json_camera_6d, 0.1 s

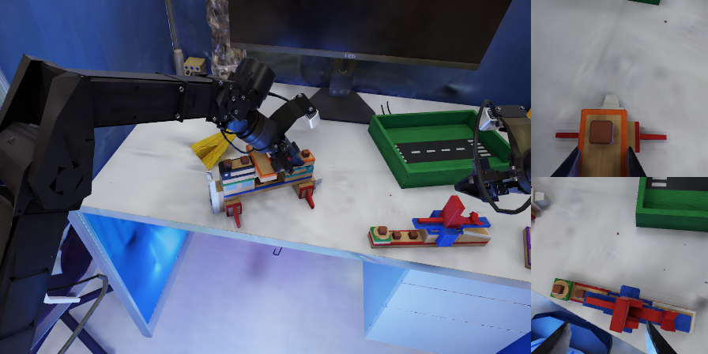R 331 14 525, -27 21 94, 95 -7 30, 52. L 61 -39 665, 65 35 68, 33 67 -66, 31. Camera 536, 3 -71 -71
{"right": {"position": [0.331, 0.014, 0.525], "rotation": [-0.133, -0.974, 0.183, 0.952, -0.075, 0.296], "gripper": 0.052}, "left": {"position": [0.061, -0.039, 0.665], "rotation": [0.687, -0.653, -0.318, 0.332, 0.671, -0.663], "gripper": 0.031}}

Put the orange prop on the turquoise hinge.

{"right": {"position": [0.331, 0.014, 0.524], "rotation": [-0.134, -0.974, 0.183, 0.952, -0.075, 0.296], "gripper": 0.053}, "left": {"position": [0.054, -0.025, 0.672], "rotation": [0.700, -0.649, -0.300, 0.307, 0.652, -0.693], "gripper": 0.000}}
